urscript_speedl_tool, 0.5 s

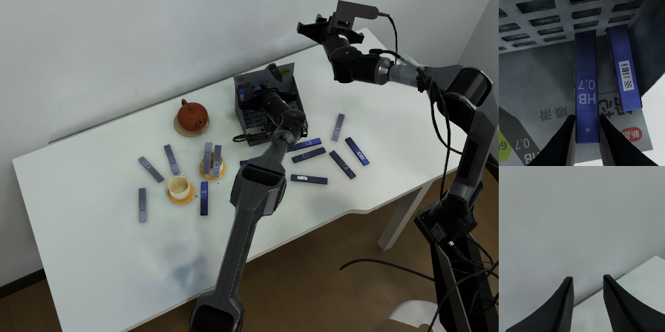R 192 814 959, -9 27 96, 97 23 3, 26. L 28 1014 903, -36 38 86, -93 -15 -32, 17. Camera 1123, 0 84 54, 100 0 0

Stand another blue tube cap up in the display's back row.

speedl(in_tool([0.000, 0.000, 0.000, 0.00, 0.00, 0.00]), a=5) # right
rq_move(191) # right
speedl(in_tool([0.000, 0.001, 0.000, 0.00, 0.00, 0.00]), a=5) # left
rq_move(248) # left
